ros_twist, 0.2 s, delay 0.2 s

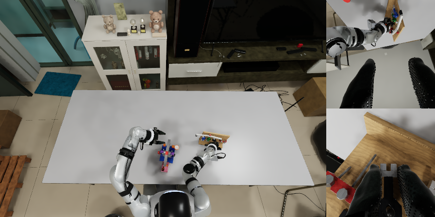R 377 -332 51, 55 -52 -65, 18 84 -52, 18. L 319 35 335, 9 -72 -69, 98 -6 19, 35. Camera 28 42 1169, 49 -1 -87, -1 -100 0

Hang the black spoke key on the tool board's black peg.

right_twist: {linear: {x: 0.003, y: -0.002, z: 0.007}, angular: {x: -0.01, y: -0.01, z: 0.01}}
right_gripper: {position: 0.030}
left_twist: {linear: {x: 0.000, y: 0.000, z: 0.000}, angular: {x: 0.00, y: 0.00, z: 0.00}}
left_gripper: {position: 0.036}
